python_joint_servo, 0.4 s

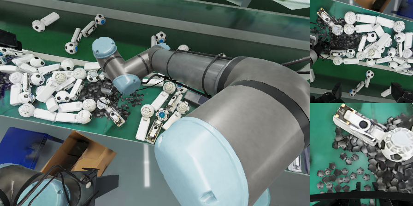R joints 122 -63 101 -128 -90 52, 436 130 52, 1 0 -100, 33 94 0, 23. L joints 72 -126 111 -102 -82 -17, 373 361 434, 48 0 -88, -1 100 -1, 88. Camera 69 -2 760, 39 -5 -92, -5 -100 3
right.servo_j([2.137, -1.106, 1.760, -2.227, -1.578, 0.904])
right.gripper.move(0.023)
left.servo_j([1.250, -2.202, 1.934, -1.781, -1.427, -0.291])
left.gripper.move(0.088)

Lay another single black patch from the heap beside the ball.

right.servo_j([2.140, -1.048, 1.777, -2.300, -1.578, 0.907])
